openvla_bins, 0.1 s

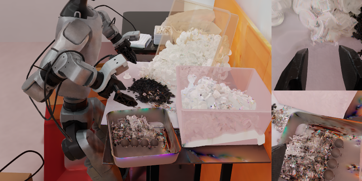R -20 13 1073, 75 35 57, 36 50 -79, 82. L -4 -125 1574, 63 73 28, -13 45 -88, 31. Camera 698, 0 -88 -48

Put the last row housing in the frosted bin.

128 128 128 128 128 128 255 131 131 129 128 138 133 100
